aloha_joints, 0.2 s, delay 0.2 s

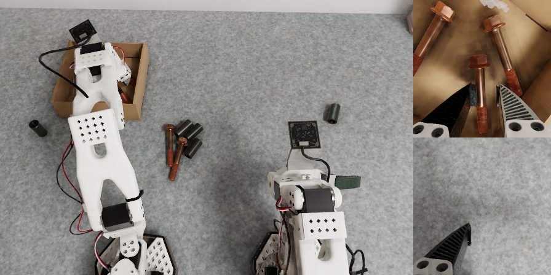R joints -7 -102 91 73 -89, 119 -118 45, 48 3 -88, 2 -100 -2, 111. L joints -20 54 -44 61 -67, 316 184 27, 30 7 -95, 54 -83 11, 20. Camera -64 5 566, 44 2 -90, 1 -100 -2
[-0.355, 0.949, -0.772, 1.068, -1.167, 0.18, -0.115, -1.777, 1.590, 1.276, -1.561, 1.00]

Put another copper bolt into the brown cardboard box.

[-0.361, 0.966, -0.820, 1.098, -1.169, 0.19, -0.115, -1.777, 1.590, 1.276, -1.561, 1.00]
